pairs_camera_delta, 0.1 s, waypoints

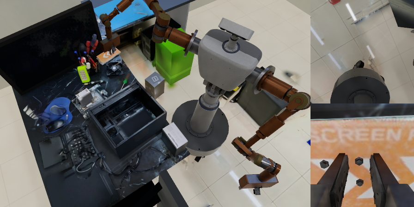R -356 -415 1714, -7 51 86, -71 57 -40, 15. L 501 450 1125, -7 60 79, -100 1 -9, 84. Base. Camera 1285, 0 -51 -86

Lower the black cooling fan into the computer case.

R: position x=+0 y=-1 z=+0 rotation rx=+0.0 ry=-0.1 rz=+0.0 grip=-3 | L: position x=+0 y=+0 z=-1 rotation rx=-0.1 ry=-0.1 rz=-0.1 grip=-1 | base forward=+0 left=+0 turn_left=+0.0
